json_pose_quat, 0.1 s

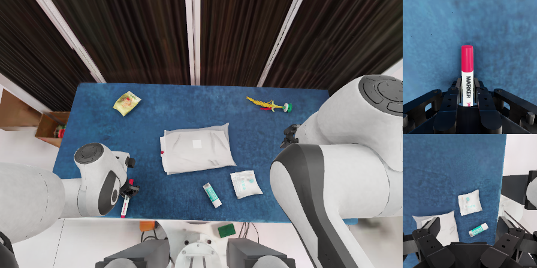R 323 -243 313, -2 -1 -100, -100 -1 2, 85. L 283 256 18, -20 -1 -98, -14 -99 3, 16. Camera 193 -12 860, 36 -2 -93, -1 -100 1
{"right": {"position": [0.323, -0.243, 0.313], "rotation": [0.009, 0.709, -0.705, -0.004], "gripper": 0.085}, "left": {"position": [0.283, 0.256, 0.018], "rotation": [0.010, 0.992, -0.070, -0.102], "gripper": 0.016}}

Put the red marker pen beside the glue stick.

{"left": {"position": [0.280, 0.253, 0.022], "rotation": [0.009, 0.991, -0.079, -0.106], "gripper": 0.000}}
